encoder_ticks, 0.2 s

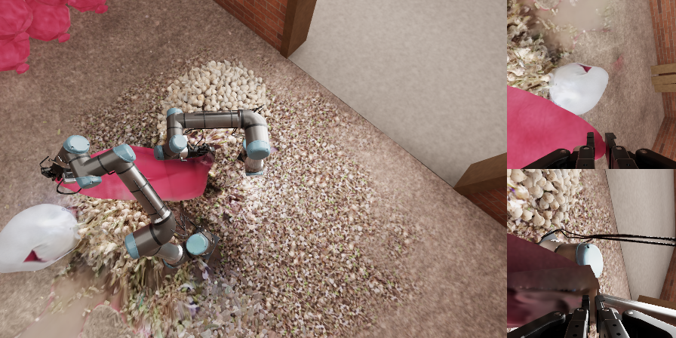R joints -237 -93 84 -32 -101 -99, 150 -155 542, -53 -57 -63, -42 -46 78, 9. L joints 56 -77 33 -55 -43 12, 605 333 828, 51 55 -66, 45 49 75, 15. Camera -276 161 1927, 12 -23 -97, -89 -46 0
-647,995,3006,1688,899,923,9,2680,1176,2421,1420,1564,2189,15

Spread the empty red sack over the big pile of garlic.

-667,989,3007,1680,869,894,0,2688,1185,2417,1431,1571,2169,0
